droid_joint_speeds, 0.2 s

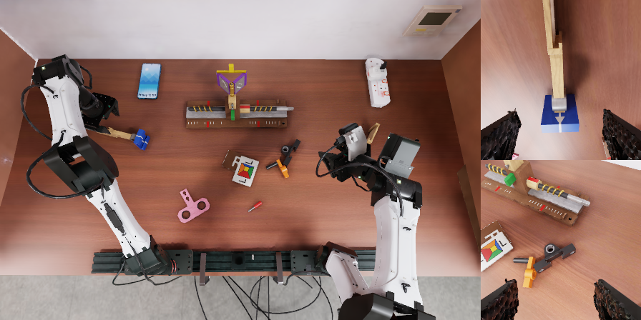R joints -19 65 50 -40 -39 -36, 296 -242 211, 63 44 -64, 52 -85 -8, 52. L joints 24 140 136 -90 6 -48, 422 420 119, -1 -12 -99, 96 -29 2, 61. Camera 38 5 903, 31 0 -95, 0 -100 0

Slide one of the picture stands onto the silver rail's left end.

[0.00, 0.00, 0.00, 0.00, 0.00, 0.00, 0.41, -0.01, -0.04, -0.05, 0.04, -0.02, -0.03, 0.30]
